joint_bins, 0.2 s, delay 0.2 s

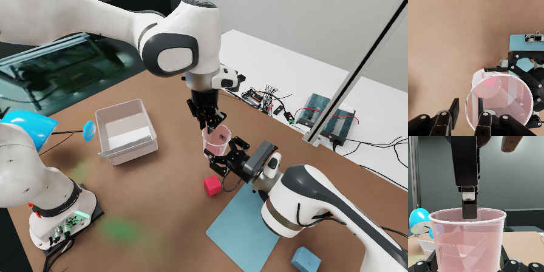R joints 3 97 90 -85 27 175 -123, 456 240 263, -4 100 5, 100 4 -1, 79. L joints -7 -7 -21 -123 -7 117 -25, 455 271 318, 0 -6 -100, 2 -100 6, 29. Camera 155 -2 772, 46 43 -77, 69 -72 0

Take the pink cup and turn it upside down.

129 121 124 131 154 125 129 111 128 128 126 129 128 128 98 204
